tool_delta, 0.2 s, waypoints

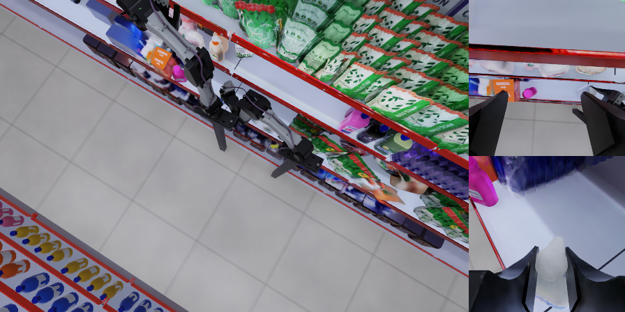R -61 1433 637, -42 16 90, 91 -1 42, 30. L -255 957 727, 38 56 74, 88 2 -47, 87. Camera 1588, 0 99 17, 100 0 0

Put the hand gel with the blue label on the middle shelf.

R513498496502499498488 L500500500
